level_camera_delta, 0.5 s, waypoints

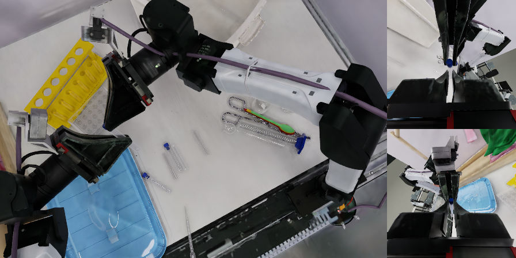R -150 496 123, -78 4 -63, -40 74 54, 11. L -133 529 92, 72 2 70, 49 -72 -49, 10. Camera 757, 1 98 21, 100 -1 0

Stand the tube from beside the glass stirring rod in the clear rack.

R491484507490483516489 L503498499501502500490
